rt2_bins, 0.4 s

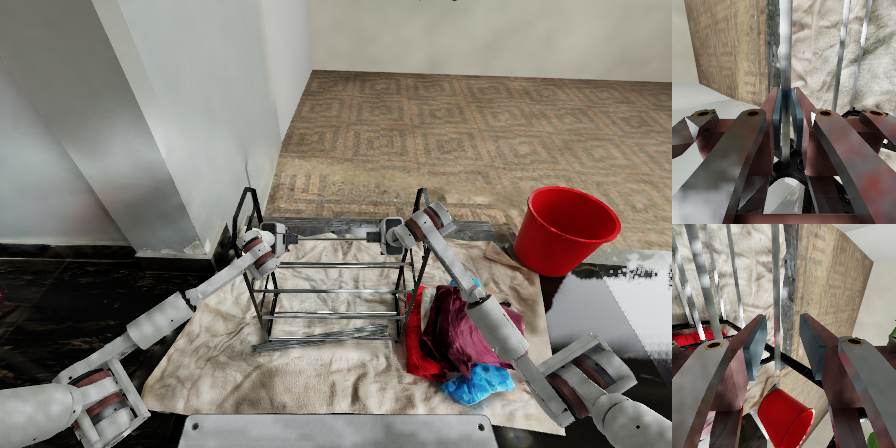R 718 -128 393, 68 -2 -74, 74 2 68, 30. L 768 148 326, 66 -12 -74, -74 0 -67, 8. Base. Camera 113 1 1051, 71 0 -71, 0 -100 0

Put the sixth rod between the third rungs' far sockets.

0 130 128 122 128 128 128 156 128 128 128 128 128 128 255 128 128 128
